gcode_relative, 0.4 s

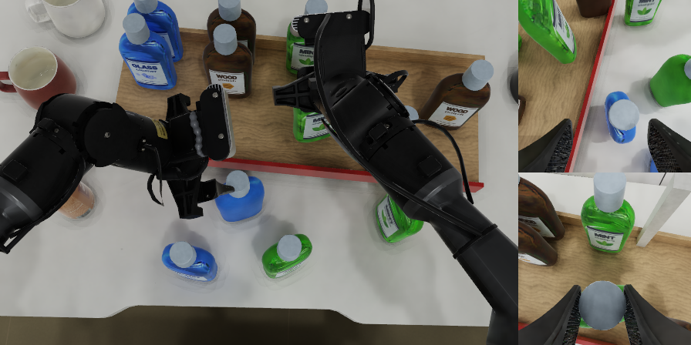R 418 -51 225, 57 12 -81, 20 -98 0, 31. L 293 71 212, 14 -50 -86, -97 -22 -3, 59. Camera 101 5 864, 28 2 -96, 9 -100 0

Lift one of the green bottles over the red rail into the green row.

T1 G91 G1 X29.1 Y10.7 Z-11.2 A-0.2 B0.0 C-12.9 S16.6
T2 G91 G1 X0.4 Y0.1 Z0.2 A-0.1 B-0.1 C0.2 S60.2
